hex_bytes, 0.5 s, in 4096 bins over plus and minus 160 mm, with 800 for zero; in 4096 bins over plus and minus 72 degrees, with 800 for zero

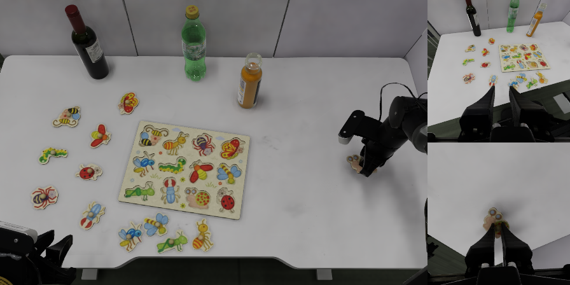R 369 777 329, 0 100 -2, 59 1 81, 11. L -274 658 121, 20 70 68, 97 -3 -25, 28. Camera 847, 1 90 43, 100 -1 0

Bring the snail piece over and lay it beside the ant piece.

9325847FA800802834FFF7B487F9027D66FE826B8F
